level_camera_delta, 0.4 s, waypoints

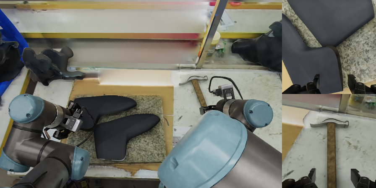R 297 783 410, -8 86 51, 98 -2 19, 71. L -254 771 336, 12 95 28, -38 31 -87, 58. Camera 859, 0 85 52, 100 0 0

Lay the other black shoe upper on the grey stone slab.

R500500500500500500499 L498465497501500500512
